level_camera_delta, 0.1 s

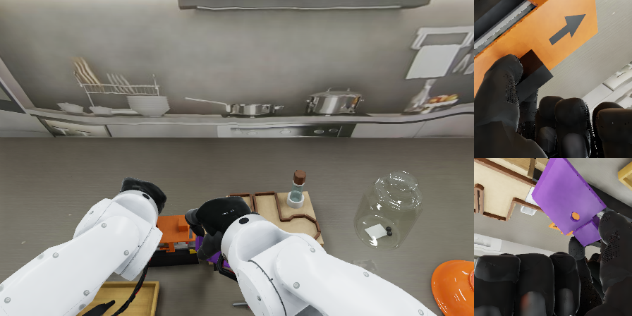R -56 522 348, -49 87 -5, 10 0 -99, 22, tips -18 -131 176, -19 -172 174, -13 -137 112, 2 -131 102, 13 -132 90. L -172 585 429, 1 100 1, -13 -1 99, 12, tips 7 135 181, 3 165 177, 2 139 117, 13 138 107, 27 128 86. Camera 682, 1 68 73, 100 -1 0

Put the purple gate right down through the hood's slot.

R507497518498501518478i500500500 L500500500500500500488t500500500i500500500
